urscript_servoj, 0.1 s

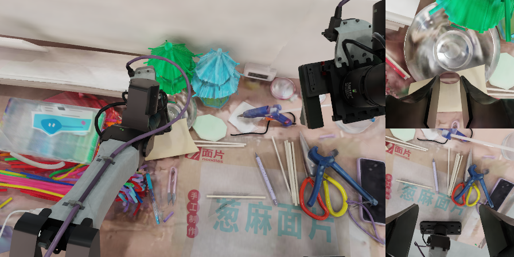R joints -10 87 110 -86 -6 -10, 283 -271 304, 46 2 -89, 1 -100 -2, 87. L joints -24 108 72 -9 -5 -19, 442 32 83, 67 -22 -71, -13 -98 17, 28. Camera 86 17 798, 40 -8 -91, -20 -98 0
servoj([-0.1812, 1.5148, 1.9158, -1.5086, -0.1017, -0.1696]) # right
rq_move(0) # right
servoj([-0.4245, 1.8846, 1.2629, -0.1656, -0.0788, -0.3309]) # left
rq_move(173) # left

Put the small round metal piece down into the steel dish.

servoj([-0.4170, 1.8687, 1.2716, -0.1400, -0.0673, -0.3192]) # left
rq_move(189) # left
